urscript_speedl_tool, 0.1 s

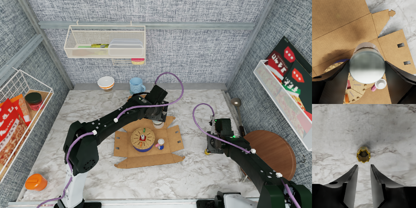R 292 744 336, 5 88 48, 100 -2 -7, 22. L 18 657 471, 26 79 56, 95 -10 -29, 60. Camera 806, 1 76 65, 100 -1 0

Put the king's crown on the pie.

speedl(in_tool([0.003, -0.003, -0.004, 0.00, 0.05, 0.02]), a=5) # right
rq_move(189) # right
speedl(in_tool([-0.099, 0.011, 0.061, 0.15, -0.31, 0.03]), a=5) # left
rq_move(196) # left
